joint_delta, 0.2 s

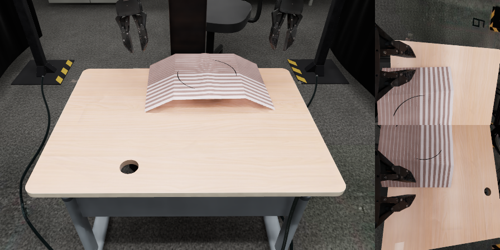R joints 53 -38 12 -138 -57 37 -39, 120 -182 134, 34 14 -93, 3 -99 -14, 33. L joints 71 46 14 -133 61 32 20, 111 309 136, 35 -12 -93, 2 -99 14, 33. Camera 1074 -10 607, -76 0 -65, 1 100 0

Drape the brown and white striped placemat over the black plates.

done
